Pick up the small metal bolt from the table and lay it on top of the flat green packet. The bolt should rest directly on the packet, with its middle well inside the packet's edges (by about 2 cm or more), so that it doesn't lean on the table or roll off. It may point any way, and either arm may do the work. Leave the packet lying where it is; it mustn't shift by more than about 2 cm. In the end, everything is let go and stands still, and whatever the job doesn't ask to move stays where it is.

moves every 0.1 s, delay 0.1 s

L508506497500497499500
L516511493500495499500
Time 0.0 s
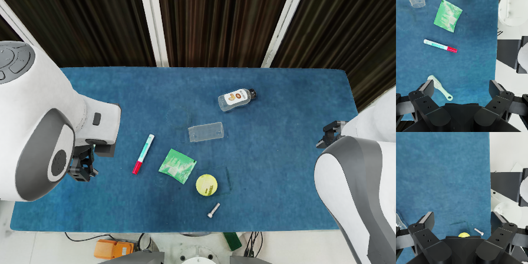C569 R567646286499600499494499400085e559560169 L440644292498600499495499400085e435560174

L534524486501489498488
L551535479502484497488
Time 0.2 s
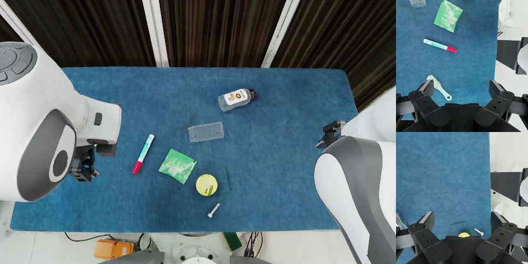C569 R567646286499600499494499400085e559560169 L441644292498600499498499400085e435560174

L561543473502481496481
L563546469502480496491
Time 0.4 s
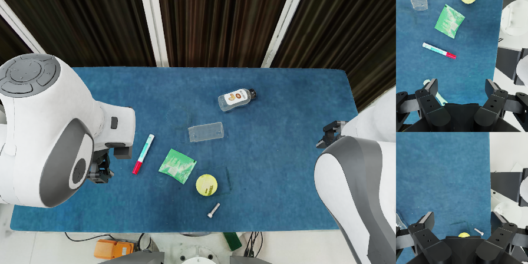C569 R567646286499600499494499400085e559560169 L449649290499600499506499400073e436560174

L561546469503480495484
L559545470503480495491
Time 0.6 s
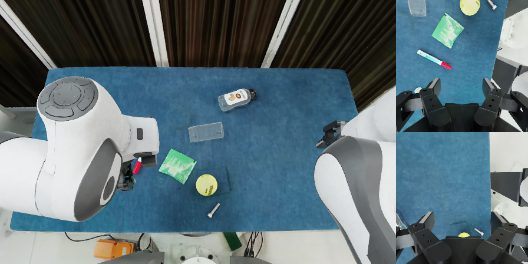C569 R567646286499600499494499400085e559560169 L459656286501600500516500401065e436561173

L557545471503479495483
L556546472503479496491
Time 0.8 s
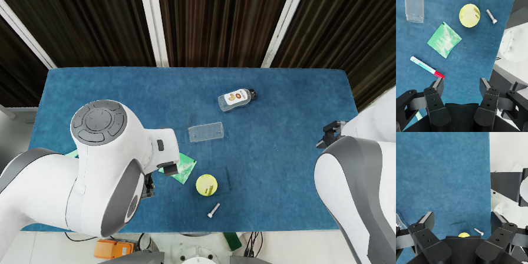C569 R567646286499600499494499400085e559560169 L471664282503600502528501404056e436561172

L555548473502479496484
L556551474501480496492
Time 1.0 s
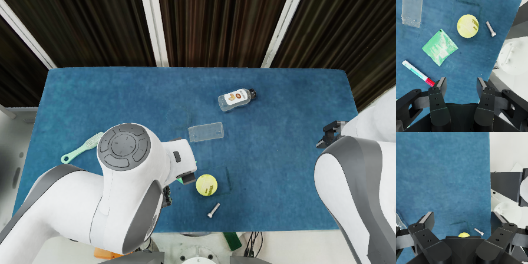C569 R567646286499600499494499400085e559560169 L477668279504600505536503407048e436561172

L556555475500480495484
L557559476498480495491
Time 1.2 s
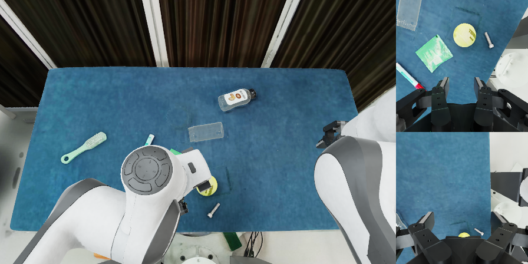C569 R567646286499600499494499400085e559560169 L485674276506599508546505411039e437560174

L556563476497479495489
L555566476497479495500
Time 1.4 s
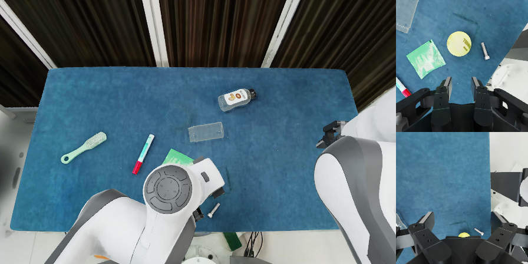C569 R567646286499600499494499400085e559560169 L494683273507599512556506418031e441557182

L548563479496481495500
L541559483495483495500
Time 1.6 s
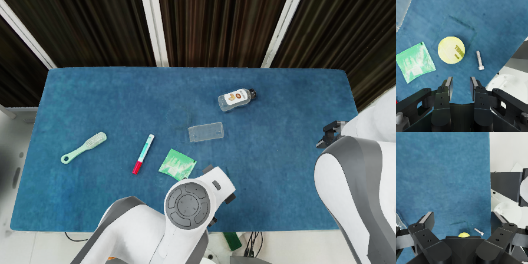C569 R567646286499600499494499400085e559560169 L499689271507599514562507422028e445555189

L530548490494487495500
L523539496495489496500
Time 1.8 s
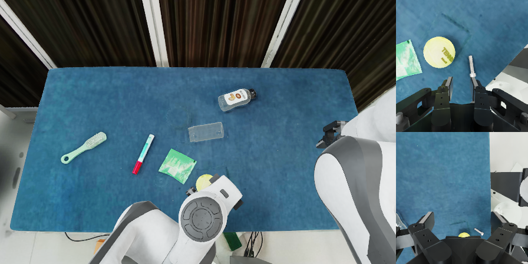C569 R567646286499600499494499400085e559560169 L504697268507599515568506427028e450554200

L516528498495493496500
L513520498495494496500
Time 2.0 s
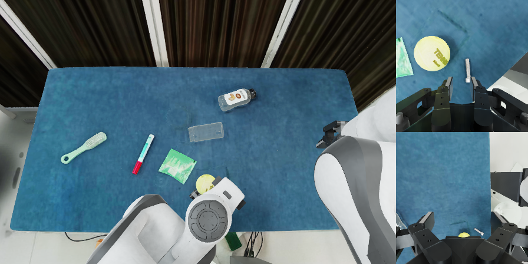C569 R567646286499600499494499400085e559560169 L506703268507599515572505430028e453554210

L511512497496496495500
L510506496496497496500
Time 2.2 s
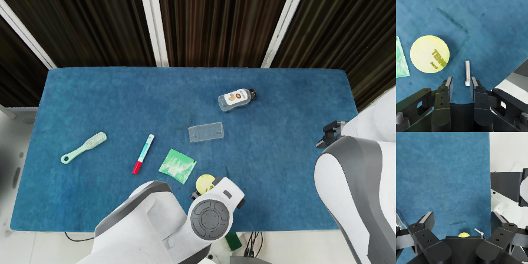C569 R567646286499600499494499400085e559560169 L507705268507599514573505432028e454554217

L509504495496499497500
L508502493497500498500
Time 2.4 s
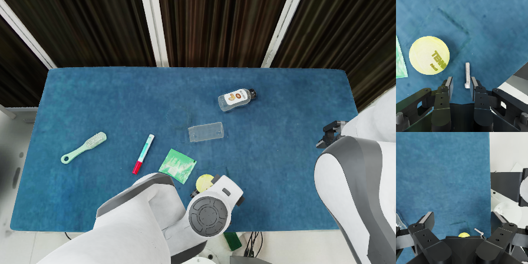C569 R567646286499600499494499400085e559560169 L508706269508599513574503433028e453554221

L507502494e500501505
L505502494
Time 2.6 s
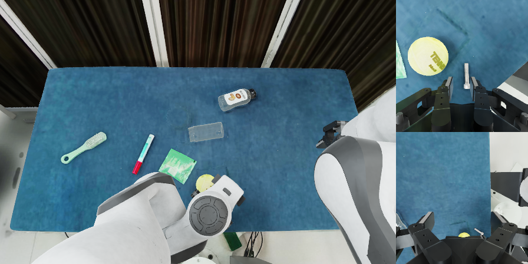C569 R567646286499600499494499400085e559560169 L508706269509599513574502433028e453554221

L505502495
L504502495
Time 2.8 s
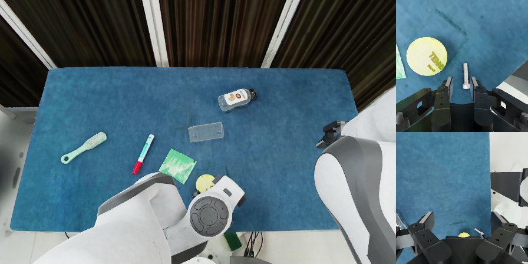C569 R567646286499600499494499400085e559560169 L509706268509599513574502433028e453554221

L504502495498499498500
L504502495498499498500
L504502496498499498500
L503503495498499499500
L503503495498499499500
L503503495
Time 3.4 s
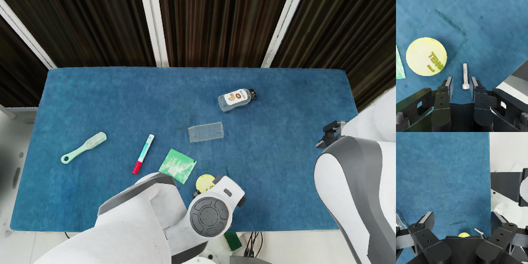C569 R567646286499600499494499400085e559560169 L509706268509599513574502433028e453554221

L503503496497499499500e500501505
L503502496497499498500e500501505
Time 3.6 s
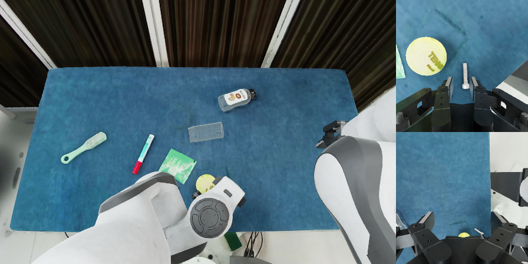C569 R567646286499600499494499400085e559560169 L508706268509599514574503433028e452554221

L504503495497500498500e500501505
L505503494497500499500
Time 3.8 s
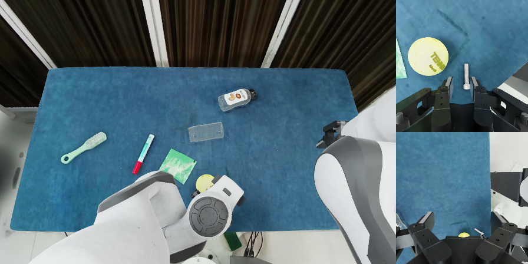C569 R567646286499600499494499400085e559560169 L508706269509599514575502434028e452554221

L504504494e501501505
L503504494
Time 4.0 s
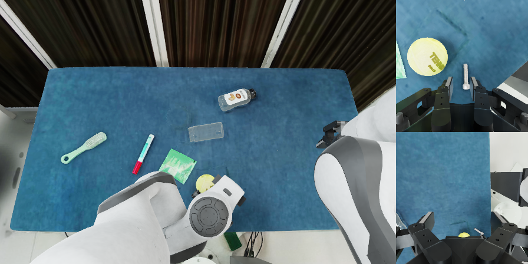C569 R567646286499600499494499400085e559560169 L508706269509599514575502434028e452554221

L503504494e501501505
L504504493
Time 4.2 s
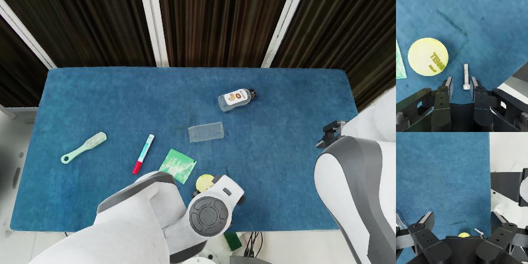C569 R567646286499600499494499400085e559560169 L508705269509599514575502434028e452554221

L504504493
L503504494
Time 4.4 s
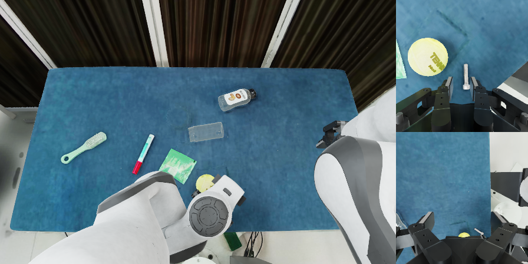C569 R567646286499600499494499400085e559560169 L509705269509599514575502434028e452554221

L503504494
L503504494
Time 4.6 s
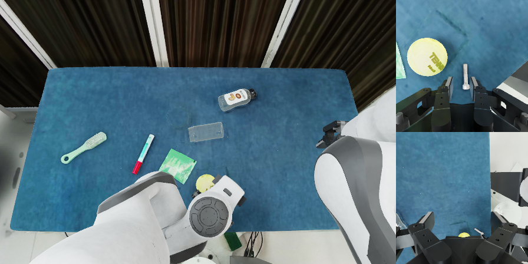C569 R567646286499600499494499400085e559560169 L509705269509599514575502434028e452554221

L504508494497500500500
L506512494497499501500
L507517494496498503500
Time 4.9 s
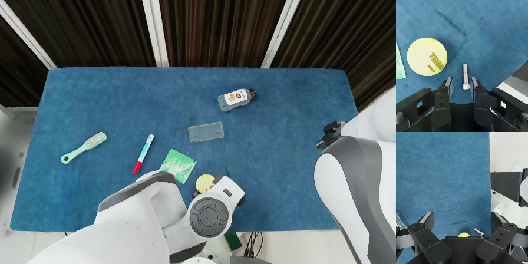C569 R567646286499600499494499400085e559560169 L509706268509599515574503433028e452555223

L509521496495497504500
L509520497495498504500
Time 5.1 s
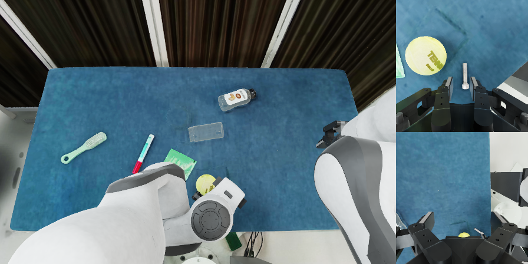C569 R567646286499600499494499400085e559560169 L509707268507599514575504434028e451555227

L508519497496498504500
L506518498496498504500
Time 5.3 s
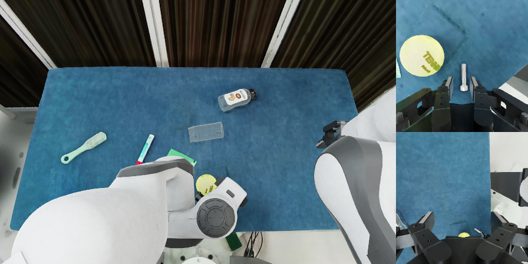C569 R567646286499600499494499400085e559560169 L510709268506599512576504435028e451556231

L504516499497498504500
L504514500498499503500
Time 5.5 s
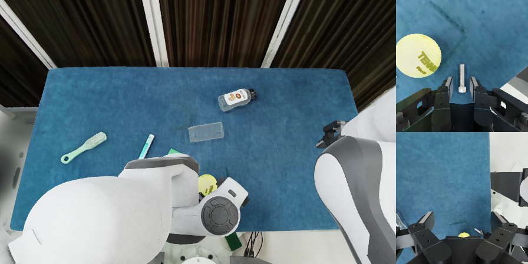C569 R567646286499600499494499400085e559560169 L510711268504599511576504436028e452557235

L503514500499499503500
L503514500499499503500
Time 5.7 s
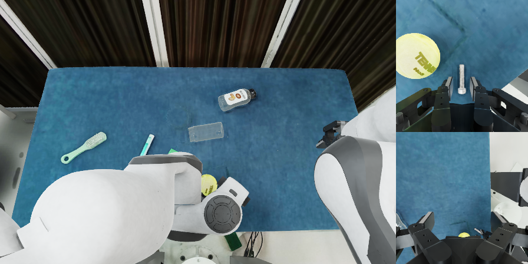C569 R567646286499600499494499400085e559560169 L510713268503599510577504436028e452558237

L502513500499499503500
L503511500499499503500
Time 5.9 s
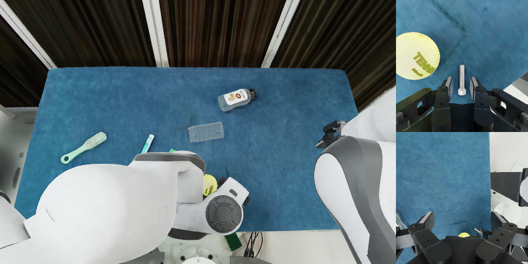C569 R567646286499600499494499400085e559560169 L510714268502599510577505436028e453559239

L503508500
L503506500
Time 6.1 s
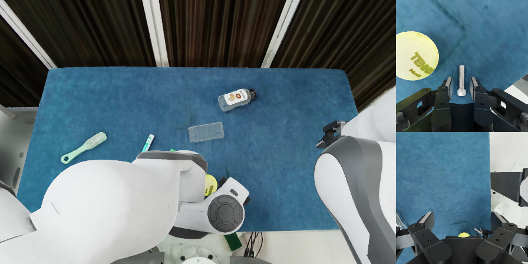C569 R567646286499600499494499400085e559560169 L510715268501600510577505437028e453560240

L502505500
L502505500
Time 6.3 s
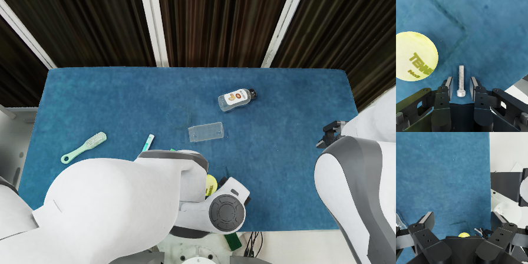C569 R567646286499600499494499400085e559560169 L510715268501600510577505437028e453560240

L502505500
L502505500
L502505500
L502505500
L502505500
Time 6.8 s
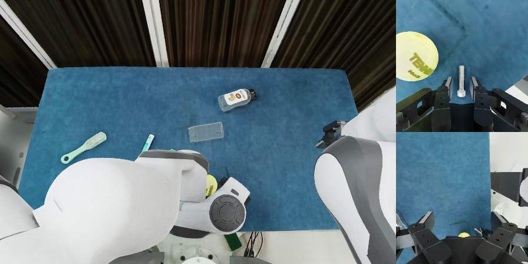C569 R567646286499600499494499400085e559560169 L510715268500600510577506437028e453560241

L502504500
L501502500
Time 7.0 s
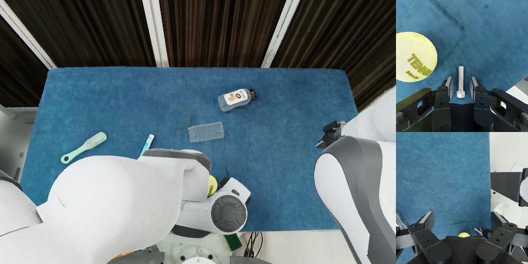C569 R567646286499600499494499400085e559560169 L511716268500600510577506437028e454560241

hold
hold
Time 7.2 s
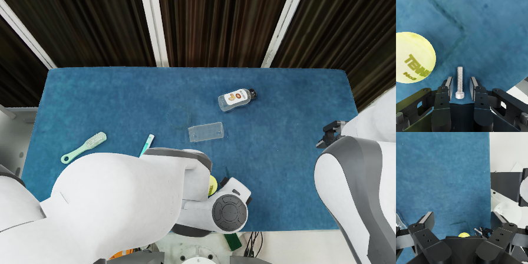C569 R567646286499600499494499400085e559560169 L511716267500600509577506437028e454561242

hold
hold
L499500501500500500472
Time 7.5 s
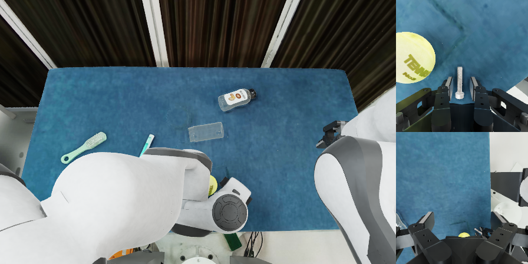C569 R567646286499600499494499400085e559560169 L511716267500600509577506437028e454561242

L499500501500500500472
L499500501500500500474
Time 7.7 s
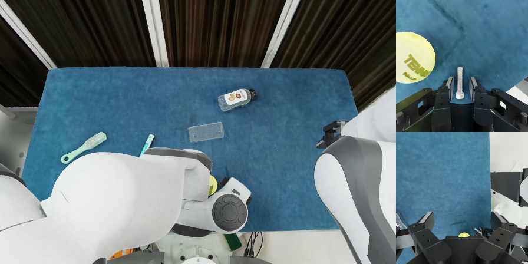C569 R567646286499600499494499400085e559560169 L511716267500600509577506437011e454561242

L499499501500500500490
L499500500500500500492
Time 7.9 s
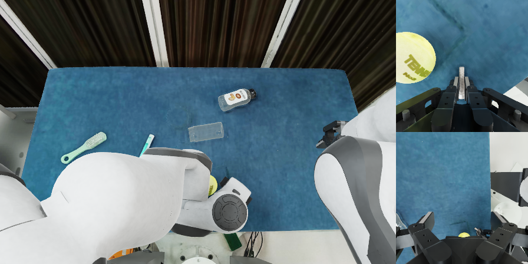C569 R567646286499600499494499400085e559560169 L511716268500600509577506437008e454561242

L499500500500500500492
L499500500500500500492
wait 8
L499492500
L499485500
L499475500
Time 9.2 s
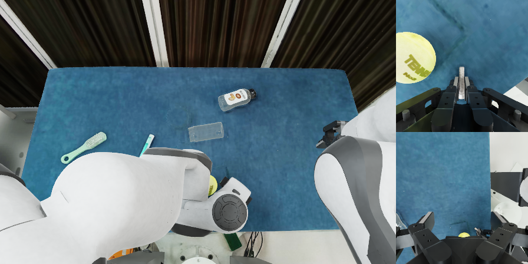C569 R567646286499600499494499400085e559560169 L512716267500600508578505437008e453561242

L497466501
L491458504503501501492
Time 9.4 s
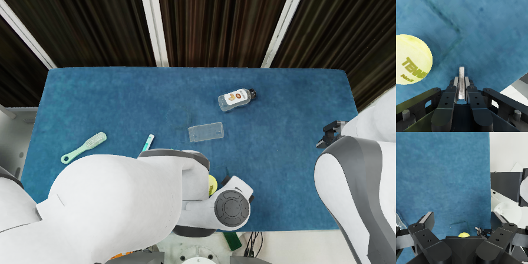C569 R567646286499600499494499400085e559560169 L514714267501600505578503438008e453560241

L485453506505502502492
L476448513507502503492e496482385
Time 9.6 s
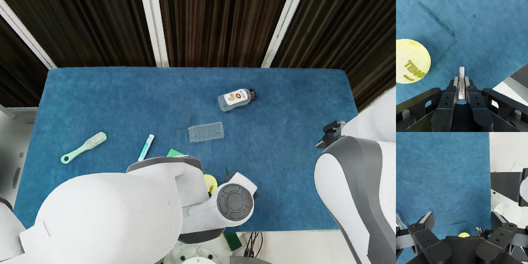C569 R567646286499600499494499400085e559560169 L515708267503600502578500438008e452557231

L471443519508502503492e490488385
L461448535508501502492
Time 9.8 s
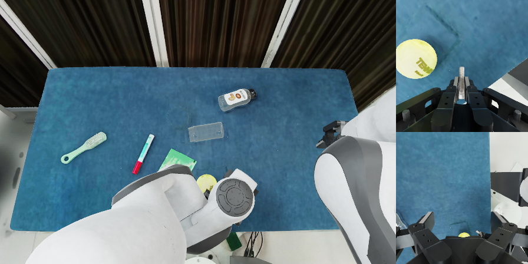C569 R567646286499600499494499400085e559560169 L512702269501600502578501437008e452554219

L454455548508501501492
L447476556506500500492
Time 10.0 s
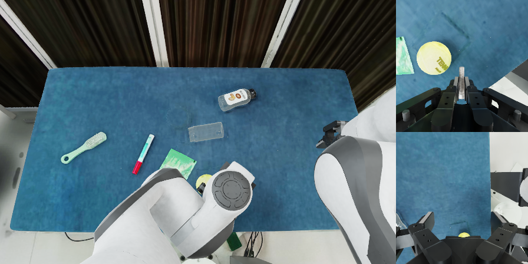C569 R567646286499600499494499400085e559560169 L508696273499600506577504436008e451553211

L444496558
L445517556
